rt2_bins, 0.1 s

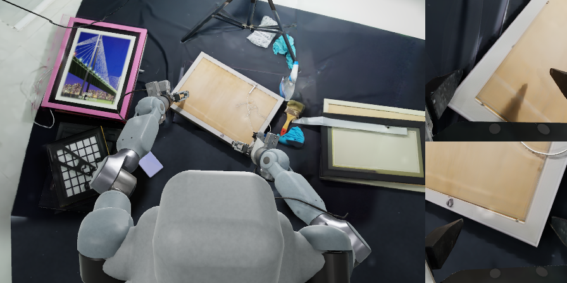R 435 -118 44, 43 29 -85, -16 -91 -39, 101. L 657 166 43, 57 -24 -79, 11 -92 37, 101. Camera 8 14 1490, 29 0 -96, 4 -100 1

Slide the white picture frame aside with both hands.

0 126 130 128 128 128 127 0 124 128 128 128 129 123 0
